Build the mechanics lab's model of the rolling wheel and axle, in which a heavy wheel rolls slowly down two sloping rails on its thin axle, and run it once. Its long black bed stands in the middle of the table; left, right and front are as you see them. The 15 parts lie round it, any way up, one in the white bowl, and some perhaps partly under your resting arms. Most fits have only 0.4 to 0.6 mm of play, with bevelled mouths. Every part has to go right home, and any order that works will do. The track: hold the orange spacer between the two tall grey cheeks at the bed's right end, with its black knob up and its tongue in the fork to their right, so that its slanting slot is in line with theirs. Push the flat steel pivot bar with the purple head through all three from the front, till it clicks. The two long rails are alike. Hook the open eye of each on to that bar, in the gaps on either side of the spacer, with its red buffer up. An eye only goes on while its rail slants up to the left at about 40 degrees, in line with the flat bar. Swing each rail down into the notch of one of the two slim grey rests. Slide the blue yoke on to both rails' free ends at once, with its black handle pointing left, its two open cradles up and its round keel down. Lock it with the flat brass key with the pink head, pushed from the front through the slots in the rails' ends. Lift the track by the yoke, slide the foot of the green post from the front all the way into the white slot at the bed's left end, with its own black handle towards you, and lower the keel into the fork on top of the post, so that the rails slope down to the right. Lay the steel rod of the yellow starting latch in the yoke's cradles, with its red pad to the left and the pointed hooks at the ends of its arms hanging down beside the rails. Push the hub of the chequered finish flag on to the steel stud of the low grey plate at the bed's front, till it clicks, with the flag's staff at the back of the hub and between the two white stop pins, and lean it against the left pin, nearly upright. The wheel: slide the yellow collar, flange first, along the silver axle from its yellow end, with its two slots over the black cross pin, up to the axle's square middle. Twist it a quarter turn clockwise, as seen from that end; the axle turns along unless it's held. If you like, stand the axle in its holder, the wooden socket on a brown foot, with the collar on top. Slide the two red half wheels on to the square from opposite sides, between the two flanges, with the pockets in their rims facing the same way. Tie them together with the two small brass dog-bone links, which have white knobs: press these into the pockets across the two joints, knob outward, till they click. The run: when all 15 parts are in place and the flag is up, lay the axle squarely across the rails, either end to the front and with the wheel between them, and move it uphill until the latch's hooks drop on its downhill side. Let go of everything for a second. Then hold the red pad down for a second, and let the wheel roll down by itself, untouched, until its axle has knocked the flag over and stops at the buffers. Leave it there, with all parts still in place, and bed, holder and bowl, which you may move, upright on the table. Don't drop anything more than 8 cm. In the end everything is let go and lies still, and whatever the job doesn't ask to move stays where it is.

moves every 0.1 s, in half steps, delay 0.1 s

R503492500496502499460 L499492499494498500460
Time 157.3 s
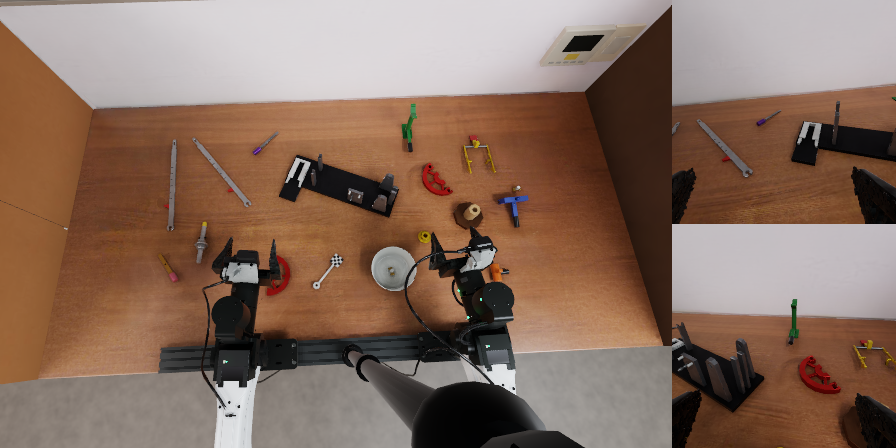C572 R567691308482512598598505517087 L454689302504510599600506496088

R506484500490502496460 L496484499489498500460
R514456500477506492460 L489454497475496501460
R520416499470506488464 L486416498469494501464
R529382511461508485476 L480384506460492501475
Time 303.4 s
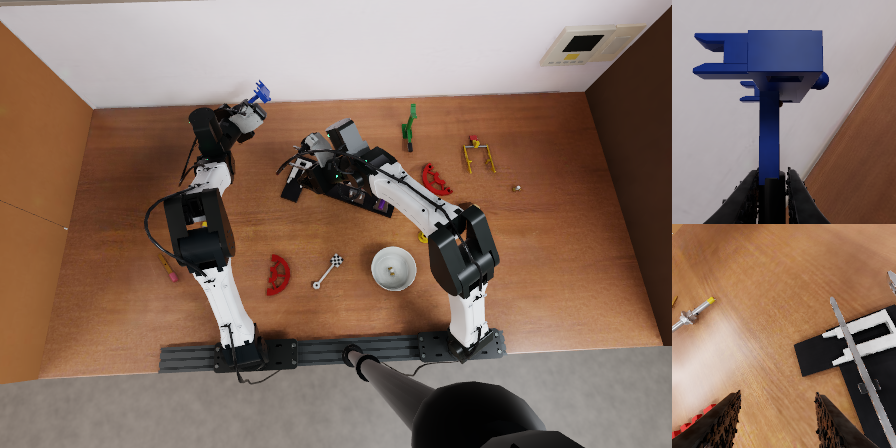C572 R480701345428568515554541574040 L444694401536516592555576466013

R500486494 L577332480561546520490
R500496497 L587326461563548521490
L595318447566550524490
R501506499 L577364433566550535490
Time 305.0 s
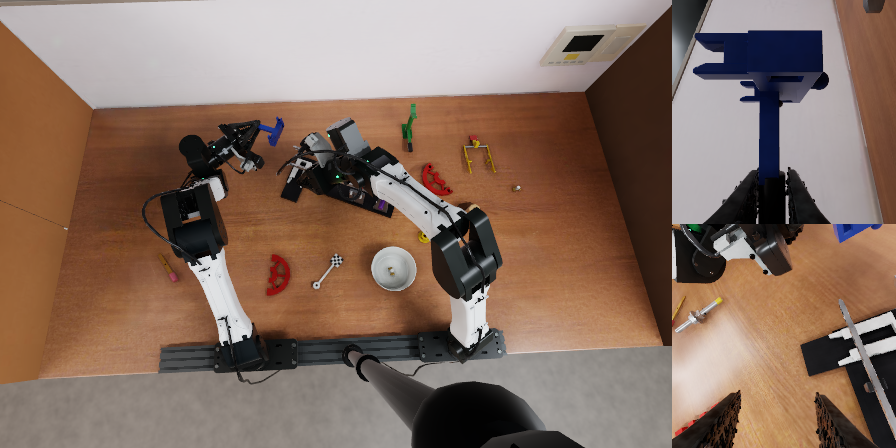C572 R480699344427567515553541574040 L450704385577497564502600503013

L508566463494506506490
L516550468494504503490
L522536471
L519528477
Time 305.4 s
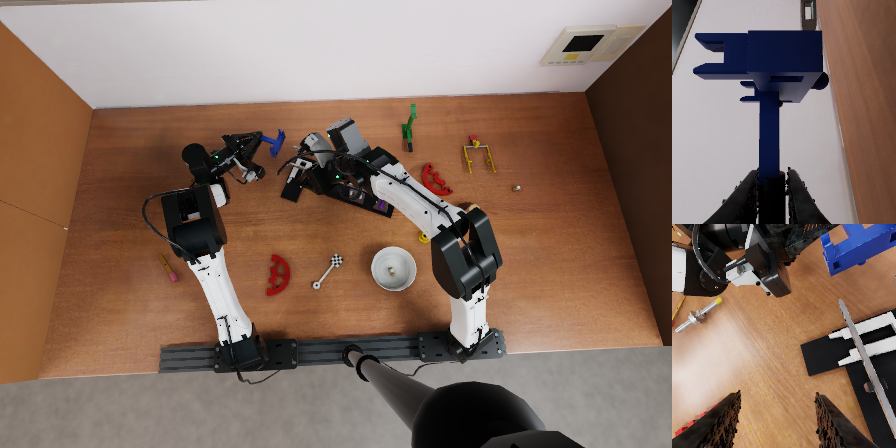C572 R480699344427567515553541574040 L451710382577499563499600503013

L515524481
L512516487
L511516488
L508514488
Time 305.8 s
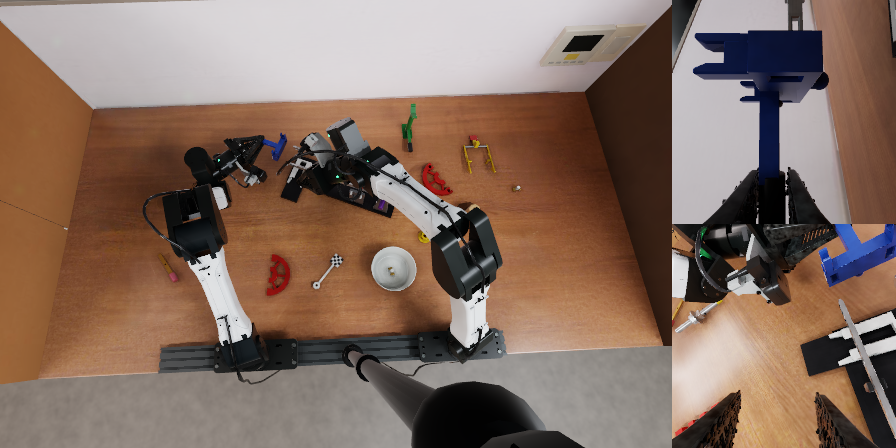C572 R480699344427567515553541574040 L452711381578499563499600502013

L508514488
L508514488
L507514490
L507508493
L504502496
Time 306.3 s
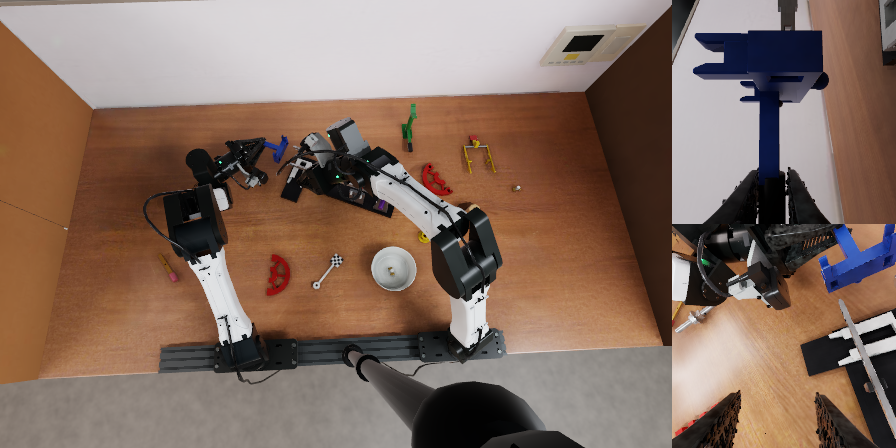C572 R480699344427567515553541574040 L452713380578500563499600501013

hold
L500496500
L499494501
L499494501
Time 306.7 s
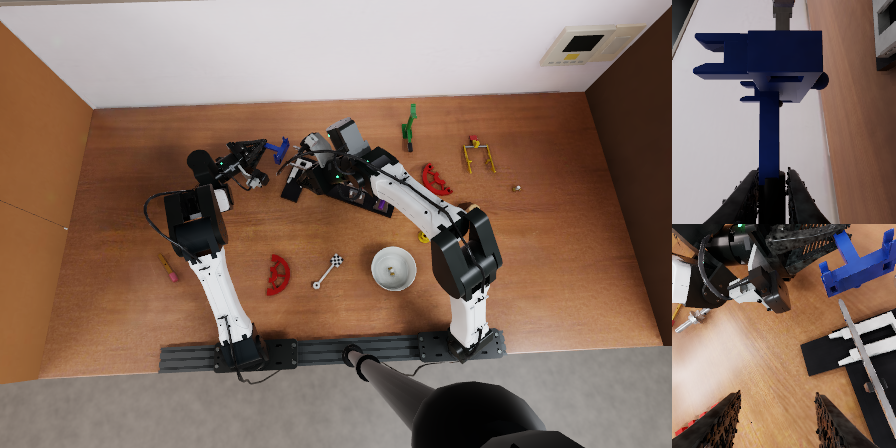C572 R480699344427567515553541574040 L453714379578501563499600500013

L499494501
L499494501
L499494501
L499494501
L499494501
L499494501
L499494501
L499494501
L499494501
L499494501
L499494501
L499494501
L499494501
L499494501
L500494500
L503496500
L504496498
L510498495
L517500494
L517504494
L517506494
